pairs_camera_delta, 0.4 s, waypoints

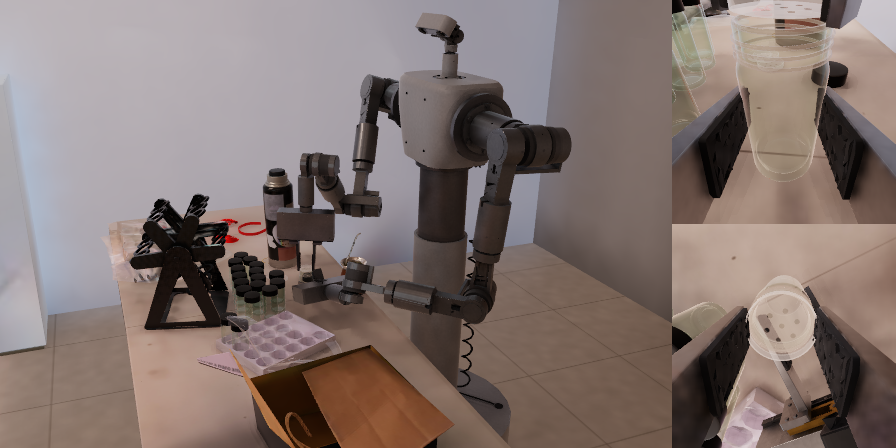R -88 124 2018, -1 94 34, 100 4 -9, 36. L -84 180 2029, -40 -3 91, 91 -16 39, 36. Camera 916, 0 -94 -34

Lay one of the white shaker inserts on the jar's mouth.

R: position x=+0 y=+2 z=+0 rotation rx=+0.0 ry=+0.1 rz=-0.1 grip=-2 | L: position x=+0 y=-3 z=+2 rotation rx=+0.1 ry=+0.2 rz=+0.3 grip=-9
